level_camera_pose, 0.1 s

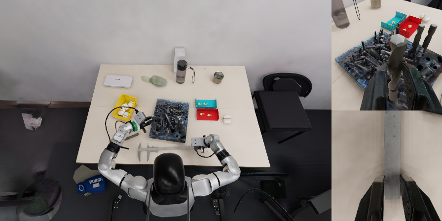R 189 1063 280, -41 91 -1, -5 -1 100, 17. L -86 882 393, 80 33 51, 55 -3 -84, 16. Camera 1076, -1 89 45, 100 1 0
R547766320459591499495499600017 L479721348580533551555497416016

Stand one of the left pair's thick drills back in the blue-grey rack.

R547766320459591499495499600000 L479721348580531551554499416000
